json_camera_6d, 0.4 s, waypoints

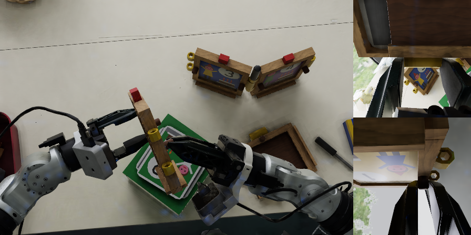R -2 37 632, -90 -31 -31, 22 29 -93, 11. L -52 10 735, 91 -40 13, 33 87 36, 37. Camera 946, 0 -28 -96
{"right": {"position": [-0.002, 0.037, 0.632], "rotation": [-0.373, 0.908, 0.190, 0.222, 0.286, -0.932], "gripper": 0.011}, "left": {"position": [-0.052, 0.010, 0.735], "rotation": [0.255, 0.280, -0.926, 0.335, 0.873, 0.356], "gripper": 0.037}}

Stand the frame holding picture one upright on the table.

{"right": {"position": [-0.003, 0.038, 0.631], "rotation": [-0.368, 0.911, 0.188, 0.227, 0.284, -0.931], "gripper": 0.000}, "left": {"position": [-0.051, 0.011, 0.734], "rotation": [0.246, 0.272, -0.930, 0.336, 0.876, 0.345], "gripper": 0.052}}
